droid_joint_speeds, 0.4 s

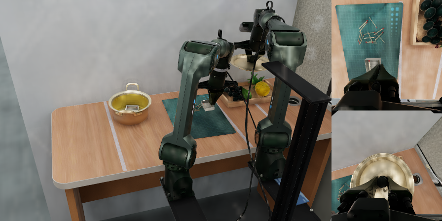R joints -18 95 -84 -2 56 2, 399 -280 194, 45 -14 -88, -31 -95 -1, 22. L joints -43 110 -83 6 67 -43, 302 -81 81, 10 6 -99, -2 -100 -6, 2. Camera -690 379 734, 81 -23 -54, -27 -96 0

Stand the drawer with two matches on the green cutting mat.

[0.00, 0.00, 0.00, 0.00, 0.00, 0.00, 0.89, -0.08, 0.19, -0.10, -0.01, 0.02, -0.06, 0.98]
